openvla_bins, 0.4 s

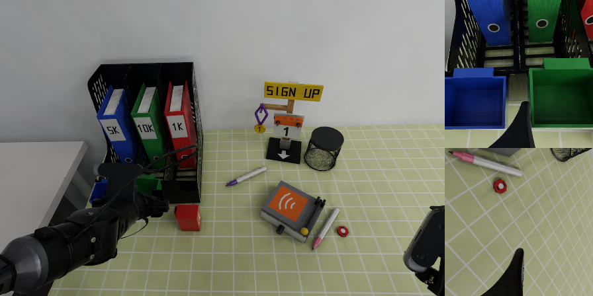R 345 145 422, 9 1 100, 47 -88 -3, 83. L -179 107 561, -2 -5 100, 100 2 2, 66. Camera 591, -5 -67 -74

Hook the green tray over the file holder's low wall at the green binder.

128 128 128 128 128 128 210 128 136 136 128 128 128 140
